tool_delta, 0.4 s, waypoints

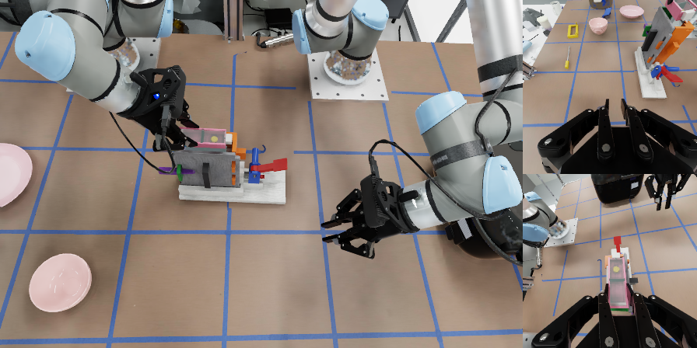R -106 587 403, 50 86 13, -3 17 -99, 36. L 180 652 220, -64 77 1, 1 0 100, 27. Camera 823, 6 88 47, 100 -7 0

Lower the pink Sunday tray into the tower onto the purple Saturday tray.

R494503506496500498464 L500500500500500500501
